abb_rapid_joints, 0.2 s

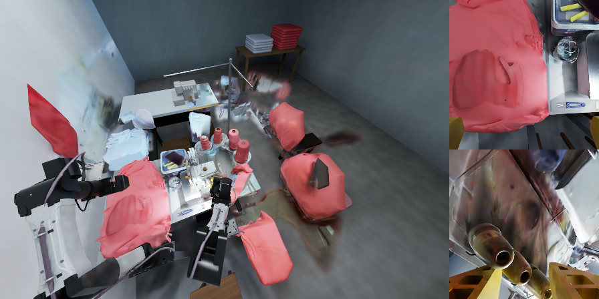R joints -30 58 9 8 -32 103, 262 -217 186, 82 14 -56, -54 54 -65, 35. L joints 12 77 97 -84 7 11, 274 207 431, 45 -3 -89, -1 -100 3, 94. Camera -83 -173 976, 57 -20 -80, -32 -95 0
T_ROB_R: MoveAbsJ [-29.9,58.3,9.3,7.7,-31.6,103.4], vmax, fine, tool0;
T_ROB_R: g_MoveTo 35.2;
T_ROB_L: MoveAbsJ [11.9,77.3,97.3,-84.4,7.4,10.6], vmax, fine, tool0;
T_ROB_L: g_MoveTo 94.0;

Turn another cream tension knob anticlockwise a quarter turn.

T_ROB_R: MoveAbsJ [-30.2,58.7,9.4,8.4,-31.7,113.4], vmax, fine, tool0;
T_ROB_R: g_MoveTo 30.5;
